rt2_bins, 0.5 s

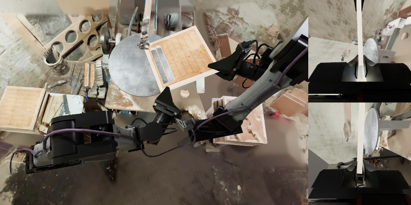R 217 -332 106, 62 77 -14, -6 -13 -99, 15. L 156 -152 82, 75 -66 -1, -14 -14 -98, 15. Camera -64 -56 702, 29 -6 -96, -18 -98 0

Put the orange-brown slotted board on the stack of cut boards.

0 121 93 131 127 129 80 255 156 95 132 127 130 80 255
